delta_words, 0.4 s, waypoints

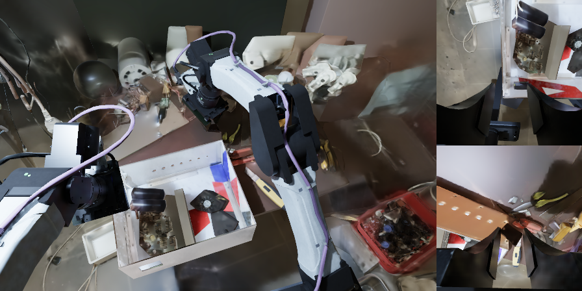R -26 648 519, -21 95 24, 73 -1 69, 34. L -231 563 223, -13 90 41, 95 0 30, 49. Camera 797, 0 83 56, 100 0 0

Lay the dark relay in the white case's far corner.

R left 6 up 59 near 54 tipaway 3 ccw 24 tipleft 3 close 11 L right 0 tipaway 0 open 1
